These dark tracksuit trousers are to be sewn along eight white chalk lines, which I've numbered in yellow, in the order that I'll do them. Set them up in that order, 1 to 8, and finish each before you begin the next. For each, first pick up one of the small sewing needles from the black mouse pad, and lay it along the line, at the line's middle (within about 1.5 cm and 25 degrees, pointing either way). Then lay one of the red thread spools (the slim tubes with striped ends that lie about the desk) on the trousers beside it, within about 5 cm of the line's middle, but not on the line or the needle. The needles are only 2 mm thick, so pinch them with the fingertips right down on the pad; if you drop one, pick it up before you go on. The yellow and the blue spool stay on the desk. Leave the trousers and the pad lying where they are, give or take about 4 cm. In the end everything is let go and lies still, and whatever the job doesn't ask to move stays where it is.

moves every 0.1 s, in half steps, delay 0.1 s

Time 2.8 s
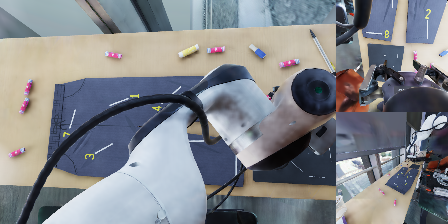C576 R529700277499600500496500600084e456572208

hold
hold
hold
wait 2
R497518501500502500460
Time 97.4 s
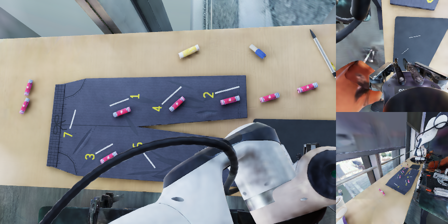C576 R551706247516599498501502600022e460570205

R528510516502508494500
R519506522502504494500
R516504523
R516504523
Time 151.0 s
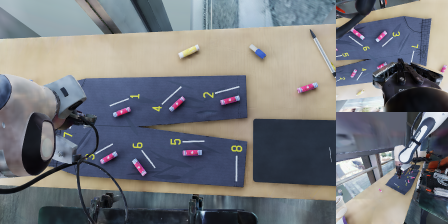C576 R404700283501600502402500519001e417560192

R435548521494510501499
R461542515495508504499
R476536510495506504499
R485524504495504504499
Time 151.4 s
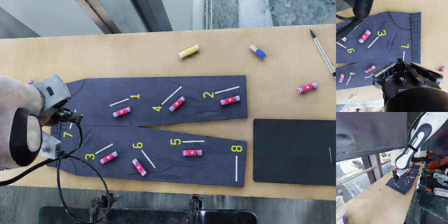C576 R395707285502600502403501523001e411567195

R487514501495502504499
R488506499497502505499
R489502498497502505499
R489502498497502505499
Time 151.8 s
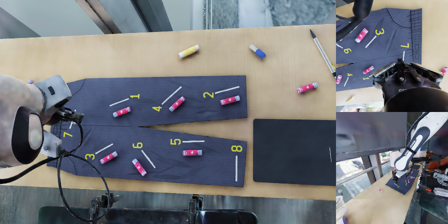C576 R394709286502600502403502523001e411569196

R491502496497502505499
R491502496495502504499
R495502497
hold
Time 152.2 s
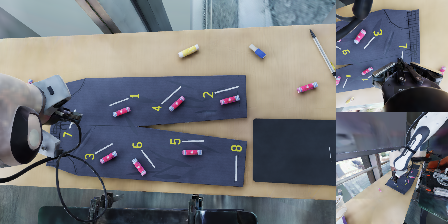C576 R393709286501600501403501525001e410569196

hold
hold
hold
hold
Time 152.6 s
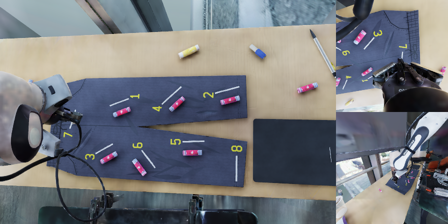C576 R393709286500600500403501525001e411569196

hold
hold
R491504503500504500499
R482510509500508500499
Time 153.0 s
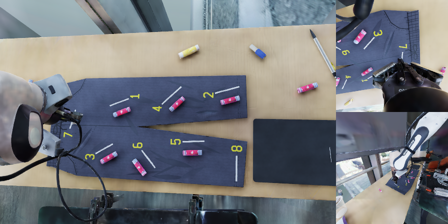C576 R393709286500600500403500525001e411569197

R484512509500508500499
R489514505501508498499
R497512501501506498514
R500506500501506498511
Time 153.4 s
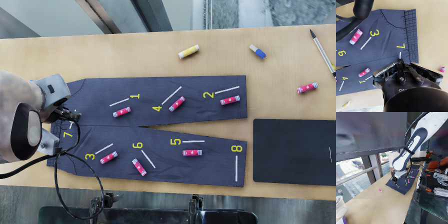C576 R391710286500600499403500526001e410571197

R495486504503506499510
R490470508
R463452526503504499523
R437438539503504499524
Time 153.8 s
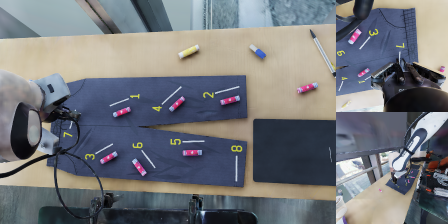C576 R390710287499600500403499526012e410571197

R401440560503502499522
R374452578504502498514
R365478592506500495505
R363506600507500493500
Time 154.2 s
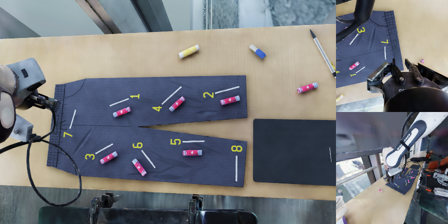C576 R375700295495600500403496525036e408574198

R382532594507500493500
R399546588507502493500
R430550571506502492500
R453548555506502492500
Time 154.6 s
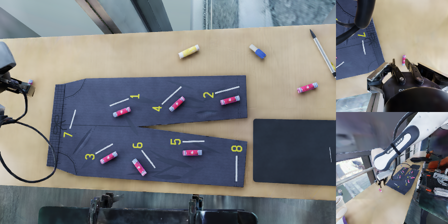C576 R357701306495600501403495524036e402588203

R477532540505502493500
R491518528505504493500
R498504521503504495500
R501498513503504495500
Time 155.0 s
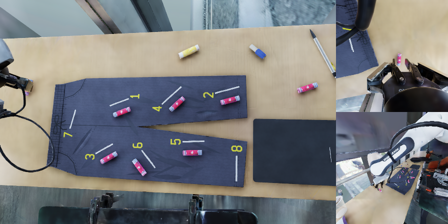C576 R353707310496600502403495523036e401599206

R502496508503504495500
R501498506503504495500
R499500502502504494500
hold
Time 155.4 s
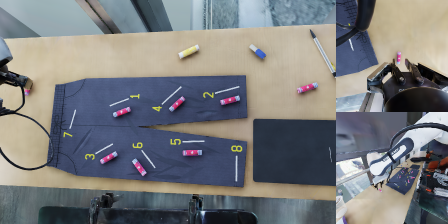C576 R353706312497600503403496524036e401600206

hold
hold
hold
hold
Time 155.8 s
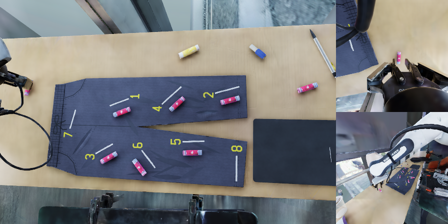C576 R353707312498600503403498525036e401601206

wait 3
R503514499500502500500
R503528499500504500500
R503536499
R499538502502504501500
R497530505
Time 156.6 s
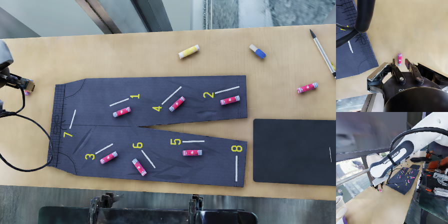C576 R353710311499600502404499526036e401603206

R496518509
R495510511
R494504513
R494502513
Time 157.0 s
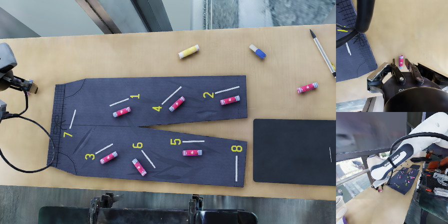C576 R353712310500600502404499527036e401605207

R495502511
R495504511504502505464
R496506509502502504464
R497506505501502503466
R498504503501502503475
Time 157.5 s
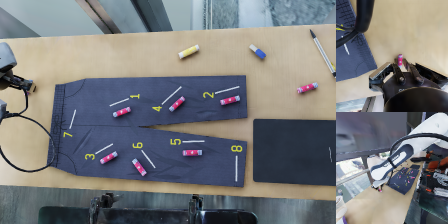C576 R353713311499600503404498527020e401605207

R499504502501500503484
R500504500499500502487
R500494500500500500487
R501482498500500500487
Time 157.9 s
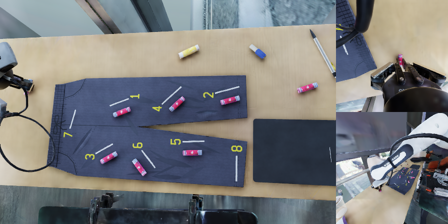C576 R352713312498600504404497528013e401605207

R501466498
R501450498
R501452496
R501458491
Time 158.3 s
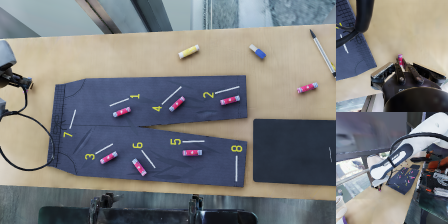C576 R352710313498600505404496528013e401604207

R503470485
R505480482494498498490
R506484480494498498490
R506484480494498498490
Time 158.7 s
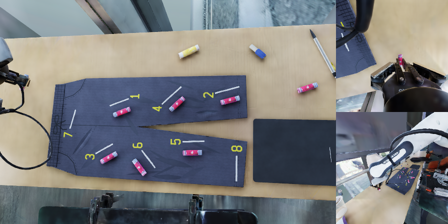C576 R352708314497600506404496528013e401603207

R506484480494498498490
R507486483
R506492485
R504498491
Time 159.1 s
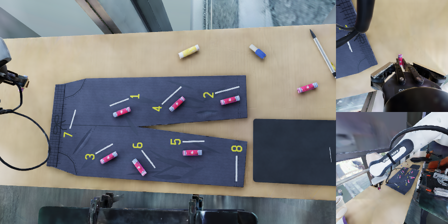C576 R352706312497600504404496529013e401602206

R502502494
R501504498
hold
R499502504
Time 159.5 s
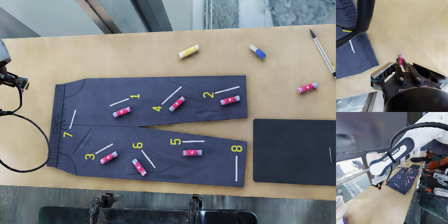C576 R353706311498600503404497528013e401600206

R499500504
R498500506
R498500506
R498500506
R498500506
R498500506
R508490498
R519478494
R554470471
R585466449499498497490
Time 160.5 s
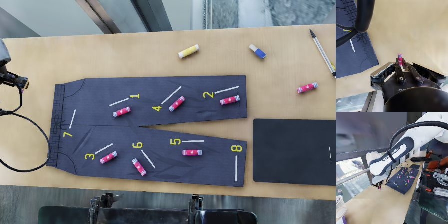C576 R354705311498600503404497527013e401598205

R624470418
R648474393495498497490
R662488376494498498490
R670500362491498499490
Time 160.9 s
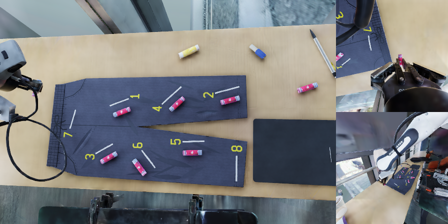C576 R370701306499600504403498526013e404584202

R650516370493498500490
R626520387
R585524418
R558524443
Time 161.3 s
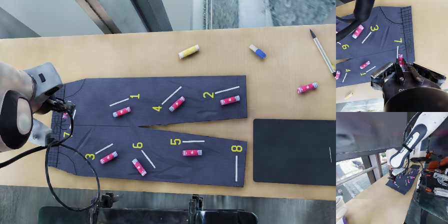C576 R392705290502600500403502525013e410570197

R530522467
R513520485
R501512496
R498504503
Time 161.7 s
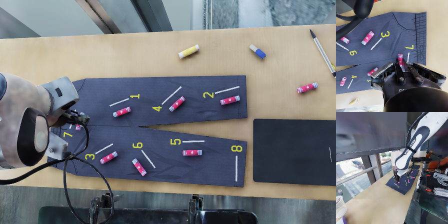C576 R399709283502600499403502524013e412567196

R497500508
R496498509
R496498509
R496498509
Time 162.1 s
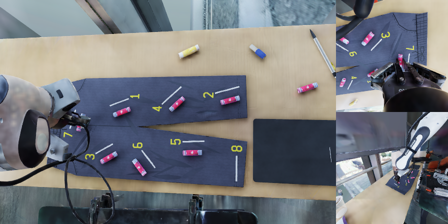C576 R399709283502600499403502524013e412567196

R497498508
R499498504
hold
hold
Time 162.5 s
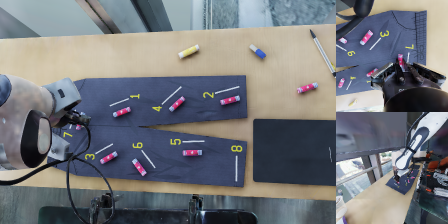C576 R398709284500600500403500525013e412568196

hold
hold
hold
hold
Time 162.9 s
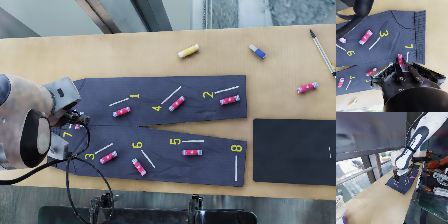C576 R398709284500600500403499525013e413567196

hold
R500508500
R497514501
R497512501498500499514
R499512502498500499514
R501496503499500497514
R502484504499500497514
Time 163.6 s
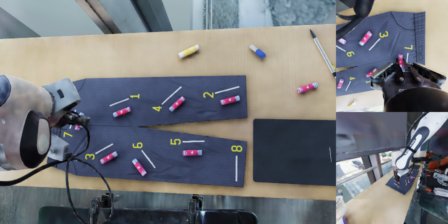C576 R398709284499600500403499525018e413567196

R511470502499500497505
R522458500
R562448491497496498500
R600444478495494497500
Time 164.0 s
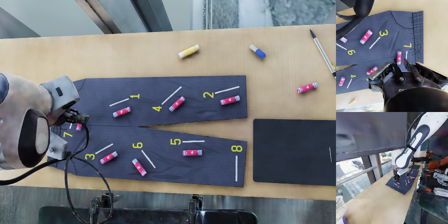C576 R398706285499600502403498525027e414565195

R645448468493492495493
R674452462492490497493
R690460456492490497494
R693466455492488497500
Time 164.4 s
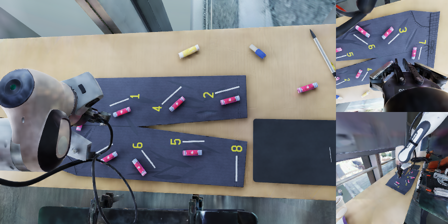C576 R418700283499600501403499522020e422559193

R690472456492488497500
R685476457494488498500
R682482460494488498500
R683486463494488498500
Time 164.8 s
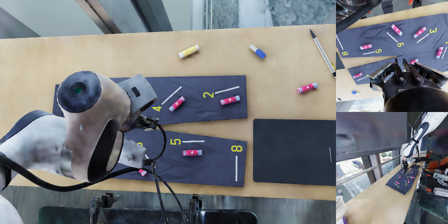C576 R448697278499600499402500518020e433555192

R685490464494488498500
R685492467491488499500
R684494468491488499500
R686496472491488499500
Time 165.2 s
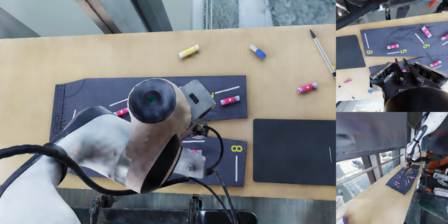C576 R477696272499600498401500513020e443554192

R688498481491488499500
R692506486492486497500
R695514488492486497500
R697522489489488498500
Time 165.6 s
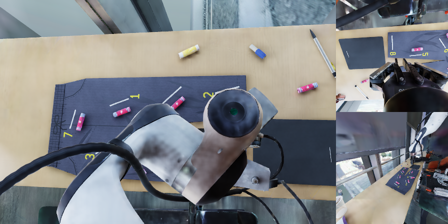C576 R504694267499600497400499508020e454555193

R697530492489488498500
R698534495491488499500
R694540497491488499500
R688546498492488502500
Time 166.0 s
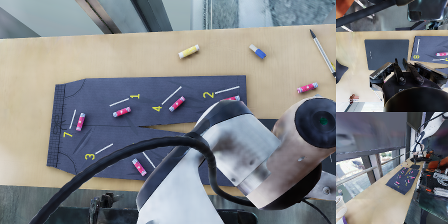C576 R533696261500600495400500503020e465561197

R662552504492490502500
R641558509493492500500
R601560516494492501500
R566558521494494501500
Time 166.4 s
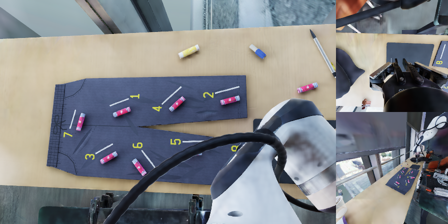C576 R557701258501600493400501499020e477571200

R535544524494496501500
R517530524
R508518520
R506510516
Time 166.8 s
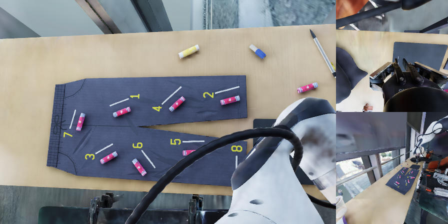C576 R563706258501600492400501497020e481578203

R505508513
R505508511
R508508510
R507508507
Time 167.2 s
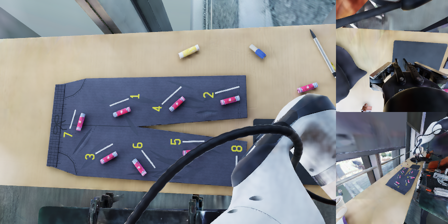C576 R563706260500600492400500497020e482579203

R508506503
R504502501
hold
R499496497
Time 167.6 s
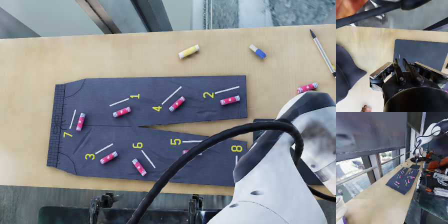C576 R564708261500600491400500496020e482581204

R498494499
R497496498
R497496498
R496496499
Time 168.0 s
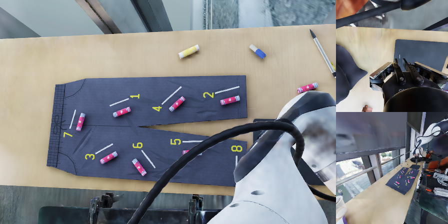C576 R564708261500600491400500497020e482582204

R496496499
R496496499
R496496499
R496508499
R496520499
R497528498
R497538498
R497538501
R499536502
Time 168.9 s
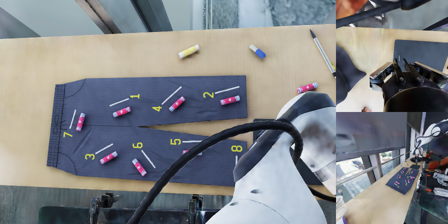C576 R563710260500600490400499497020e482582204

R504528505
R507522507
R509518508
R509516511
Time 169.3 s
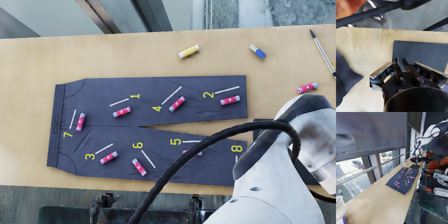C576 R562712259499599489400499497020e483583205

R509516511
R509514511
R509514508504500498480
R508512506503500499480
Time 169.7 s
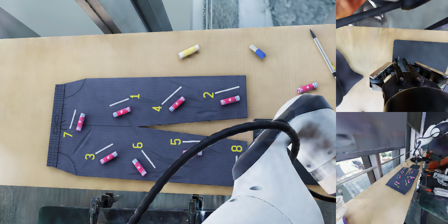C576 R563713260500600490400500497018e483584205

R505512503503500499482
R499512502502500501491
R494498501
R493484500
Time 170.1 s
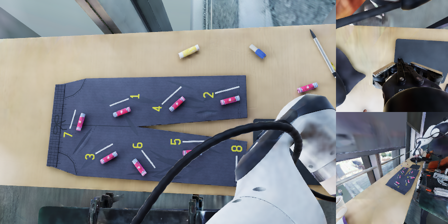C576 R564712260501600491400501498001e483584205

R493466500
R493446500
R494448498
R492452494
R490460490
R487468487
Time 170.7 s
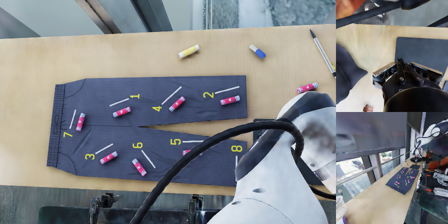C576 R565710262502600493400501498001e483583204

R487472484
R487472484
R489474485
R491478484
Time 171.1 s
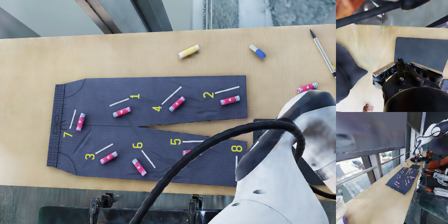C576 R564708262500600493400500498001e483582204

R493486485
R495496489
R496502495
R499506497
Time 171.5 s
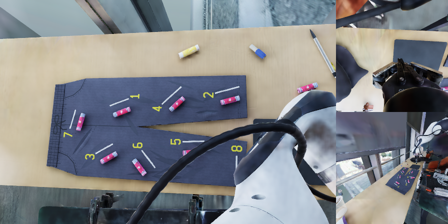C576 R563705260499600492400499498001e482580203

R502504501
R506502502
R507502505
R507502505
R507502505
R505502506
R505502506
R505502506
R498496521
R491490535
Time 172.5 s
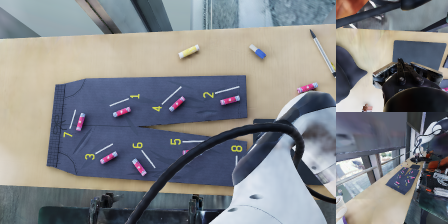C576 R563706260500600491400499497001e481579203

R446482536500502500500
R404478531
R352478503497508501500
R318476472497510501500
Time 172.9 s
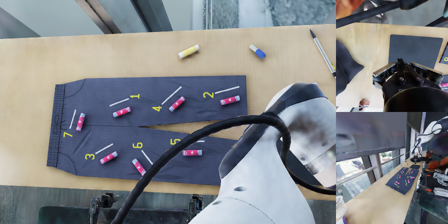C576 R556704266500600492400500496001e477577204

R301482444500510500500
R294486422500510500500
R315496412502510501500
R337504413501510503500
